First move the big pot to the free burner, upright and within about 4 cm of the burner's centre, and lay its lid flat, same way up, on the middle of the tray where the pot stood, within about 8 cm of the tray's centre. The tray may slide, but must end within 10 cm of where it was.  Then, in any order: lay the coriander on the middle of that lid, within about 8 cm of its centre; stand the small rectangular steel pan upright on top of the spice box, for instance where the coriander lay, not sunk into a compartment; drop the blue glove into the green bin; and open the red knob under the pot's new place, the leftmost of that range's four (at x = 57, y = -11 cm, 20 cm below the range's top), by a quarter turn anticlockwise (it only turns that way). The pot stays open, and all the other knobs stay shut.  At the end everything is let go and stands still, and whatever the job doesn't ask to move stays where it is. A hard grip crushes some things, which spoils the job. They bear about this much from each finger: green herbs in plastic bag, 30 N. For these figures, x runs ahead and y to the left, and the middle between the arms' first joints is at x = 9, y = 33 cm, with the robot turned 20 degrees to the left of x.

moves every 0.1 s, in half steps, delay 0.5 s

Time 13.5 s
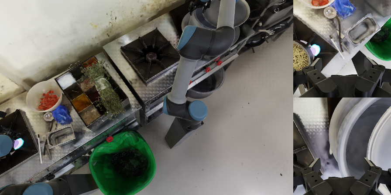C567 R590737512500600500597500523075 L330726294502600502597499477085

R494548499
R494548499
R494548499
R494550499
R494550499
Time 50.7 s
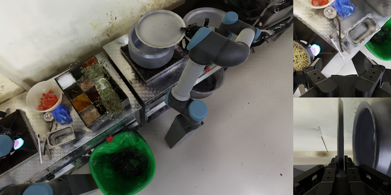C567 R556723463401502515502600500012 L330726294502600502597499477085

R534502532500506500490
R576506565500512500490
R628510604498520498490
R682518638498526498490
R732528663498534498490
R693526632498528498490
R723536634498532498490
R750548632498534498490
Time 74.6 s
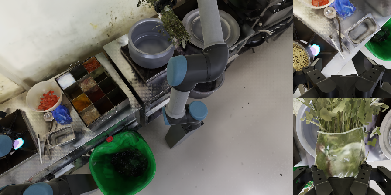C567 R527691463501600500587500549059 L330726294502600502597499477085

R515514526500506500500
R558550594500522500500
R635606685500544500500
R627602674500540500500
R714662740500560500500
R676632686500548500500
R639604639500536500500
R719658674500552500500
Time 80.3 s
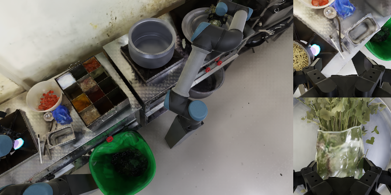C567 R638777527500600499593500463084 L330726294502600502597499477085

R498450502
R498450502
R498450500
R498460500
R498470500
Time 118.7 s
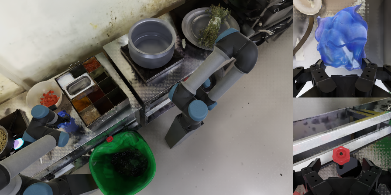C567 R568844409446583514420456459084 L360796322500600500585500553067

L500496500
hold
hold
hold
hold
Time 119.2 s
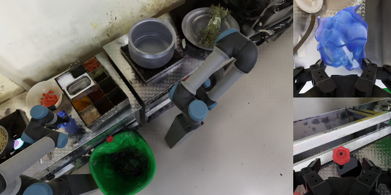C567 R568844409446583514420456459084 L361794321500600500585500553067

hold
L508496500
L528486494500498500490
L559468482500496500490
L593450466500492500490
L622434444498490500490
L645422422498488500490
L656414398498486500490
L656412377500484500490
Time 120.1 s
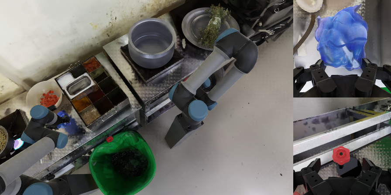C567 R568844409446583514420456459084 L363792320500600501584500554067

L647414361500484500490
L629420351500484500490
L607430349500484500490
L585442356500486500490
L562454370498486500490
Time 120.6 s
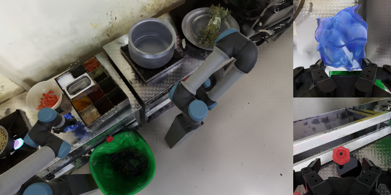C567 R568844409446583514420456459084 L380783312500600500581500558067

L543466392498490502490
L527478420498492502490
L515486446
L507494469
L502498482
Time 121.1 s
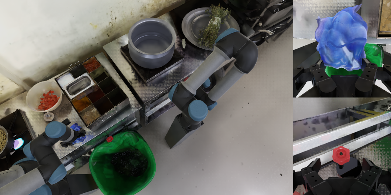C567 R568844409446583514420456459084 L401770289500600501576499565067

L500502490
L499502494
L499504496
L498504498
L498502498
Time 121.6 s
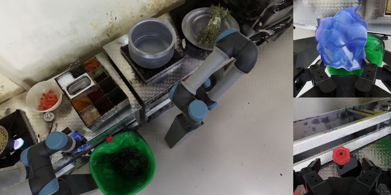C567 R568844409446583514420456459084 L404767280500600500574500568067

hold
hold
L515504499500504500490
L552518496500512500490
L605538487502524500490
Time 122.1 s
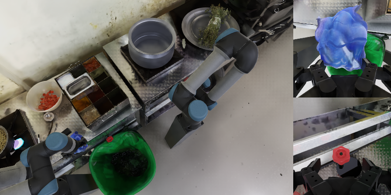C567 R568844409446583514420456459084 L404767279500600500574500568067

L661564470502538498490
L706590445500550498490
L727610418500558498490
L681590427500546500490
L669596413500546500490
L643590409500540500490
L617576418500534498490
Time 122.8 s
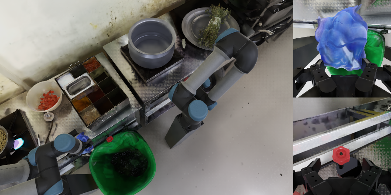C567 R568844409446583514420456459084 L417772277500600500581500559067

L582554439500524498490
L551534462500514498490
L529516479500508498490
L517508489
L511502496
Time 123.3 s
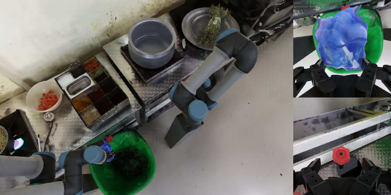C567 R568844409446583514420456459084 L444787265499600500593501538067

L509500498
L506500499
L504498501
hold
hold
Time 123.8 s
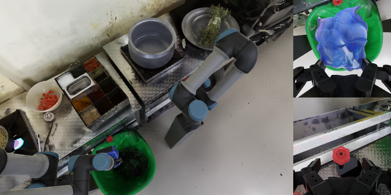C567 R568844409446583514420456459084 L449791260500600500595500532067

hold
hold
L500500502500500500518
L498498502500500500518
L498500502500500500518
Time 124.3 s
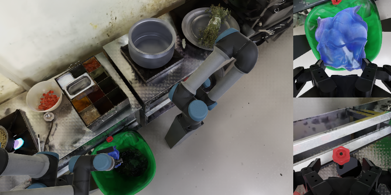C567 R568844409446583514420456459084 L450791260500600500595500531067

L498500502500500500518
L500500500500500500514
hold
hold
hold
hold
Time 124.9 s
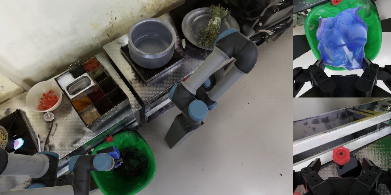C567 R568844409446583514420456459084 L450791260500600500595500531084

hold
hold
hold
hold
hold
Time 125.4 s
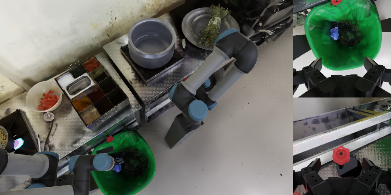C567 R568844409446583514420456459084 L450791260500600500595500531084

hold
hold
hold
hold
hold
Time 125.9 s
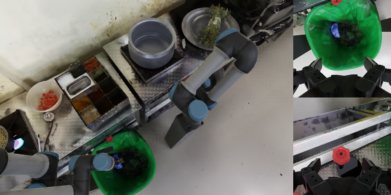C567 R568844409446583514420456459084 L450791260500600500595500531084

hold
hold
hold
hold
hold
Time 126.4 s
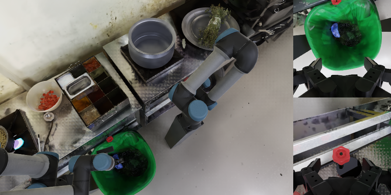C567 R568844409446583514420456459084 L450791260500600500595500531084

done
